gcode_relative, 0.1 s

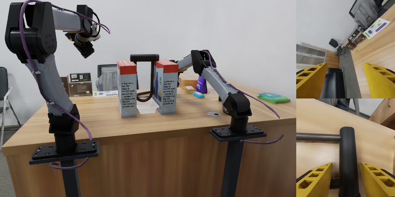R 649 -237 33, 64 5 -77, 28 -95 17, 56. L 375 307 347, 90 28 -33, -11 -59 -80, 76. Camera -604 174 372, 93 -20 -30, -21 -98 0

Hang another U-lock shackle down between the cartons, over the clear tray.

T1 G91 G1 X1.7 Y-0.2 Z-3.6 A0.0 B0.0 C0.0 S55.5
